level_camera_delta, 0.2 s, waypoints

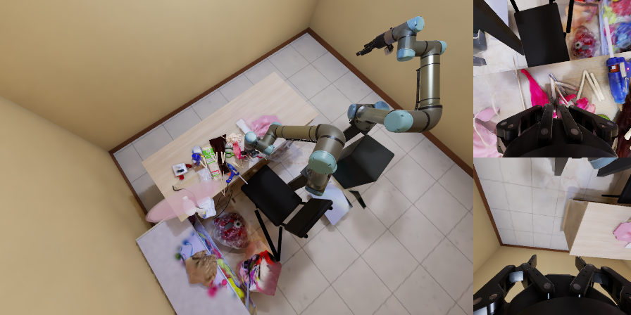R 818 1014 1056, -34 87 36, -72 0 -69, 87. L 90 1409 476, 0 100 0, -88 0 -48, 6. Camera 1449, 0 95 30, 100 0 0

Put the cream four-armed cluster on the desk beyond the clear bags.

L501476500500500500494
